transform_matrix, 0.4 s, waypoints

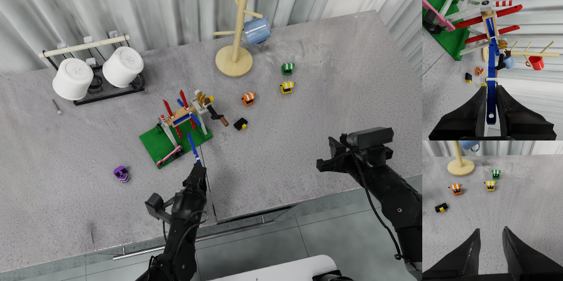R 328 -337 177, 82 1 -57, 1 -100 0, 27. L 336 -7 140, 90 -38 -22, 20 -9 98, 10. Camera 141 -2 759, 39 -7 -92, -20 -98 -1
right matrix: 0.575 0.007 0.818 0.328 0.002 -1.000 0.007 -0.337 0.818 -0.003 -0.575 0.177; gripper: 0.027
left matrix: 0.390 0.197 0.900 0.336 0.921 -0.091 -0.379 -0.007 0.007 0.976 -0.216 0.140; gripper: 0.010

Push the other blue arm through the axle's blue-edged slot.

right matrix: 0.576 0.009 0.818 0.327 0.003 -1.000 0.008 -0.337 0.818 -0.002 -0.576 0.177
left matrix: 0.192 0.310 0.931 0.366 0.971 0.078 -0.226 -0.019 -0.143 0.948 -0.286 0.158; gripper: 0.000
